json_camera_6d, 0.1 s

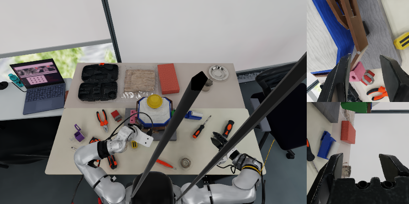R 288 165 839, -58 -59 57, -12 -63 -77, 48. L -64 138 839, 25 8 96, -45 89 4, 32. Camera 981, 0 -49 -87
{"right": {"position": [0.288, 0.165, 0.839], "rotation": [-0.810, 0.508, -0.293, -0.116, -0.628, -0.769], "gripper": 0.048}, "left": {"position": [-0.064, 0.138, 0.839], "rotation": [0.856, 0.446, -0.262, -0.452, 0.891, 0.040], "gripper": 0.032}}

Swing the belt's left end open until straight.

{"right": {"position": [0.288, 0.165, 0.839], "rotation": [-0.810, 0.508, -0.292, -0.116, -0.628, -0.769], "gripper": 0.048}, "left": {"position": [-0.063, 0.138, 0.840], "rotation": [0.855, 0.447, -0.262, -0.452, 0.891, 0.041], "gripper": 0.030}}
